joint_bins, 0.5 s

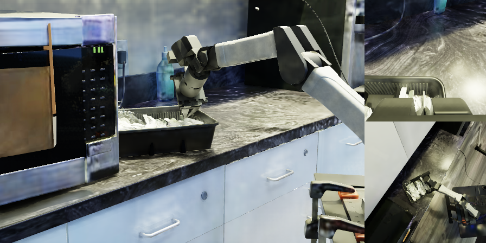R joints -37 147 134 -25 23 15, 440 484 54, 75 33 -58, 43 -90 4, 1. Camera -1020 291 387, 96 13 -23, 14 -99 0

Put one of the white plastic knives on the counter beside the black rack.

128 122 128 128 129 128 0
